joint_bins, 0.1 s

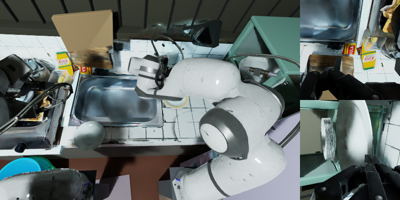R joints 10 11 20 -120 -59 81 47, 487 -297 400, 2 -94 -34, -2 34 -94, 5. L joints 4 -64 7 -159 3 127 5, 352 369 516, 51 2 -86, -3 100 1, 88. Camera 1 -3 1054, 48 -10 -87, -4 -100 9

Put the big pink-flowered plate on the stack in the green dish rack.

125 122 125 124 125 134 123 1 128 128 128 128 128 128 128 255
